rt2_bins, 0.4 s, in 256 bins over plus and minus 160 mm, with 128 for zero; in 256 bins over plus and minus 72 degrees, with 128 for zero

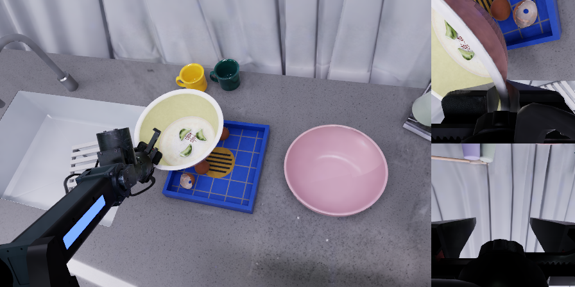R 248 -253 285, 100 -1 -5, 1 100 -1, 84. L 466 346 159, 57 8 -82, -72 52 -45, 6. Camera 157 4 850, 44 24 -87, 11 -97 -21

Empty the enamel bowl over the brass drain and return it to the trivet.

0 128 128 128 128 128 128 0 127 128 128 128 128 128 255
